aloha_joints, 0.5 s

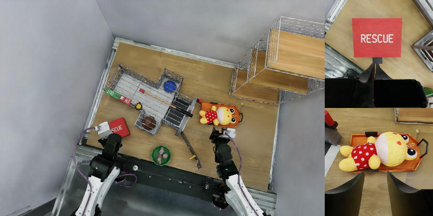R joints 31 66 25 18 25 9, 323 -193 116, 93 6 -36, 7 -100 1, 42. L joints -8 34 46 -68 -28 -35, 142 348 155, 54 40 -74, 59 -81 0, 0. Camera 172 93 1117, 19 4 -98, 23 -97 0
[-0.144, 0.600, 0.803, -1.192, -0.487, -0.613, 0.00, 0.534, 1.148, 0.438, 0.306, 0.428, 0.162, 0.51]

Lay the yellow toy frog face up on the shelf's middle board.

[-0.151, 0.606, 0.815, -1.201, -0.488, -0.616, 0.00, 0.532, 1.138, 0.421, 0.321, 0.416, 0.153, 0.52]
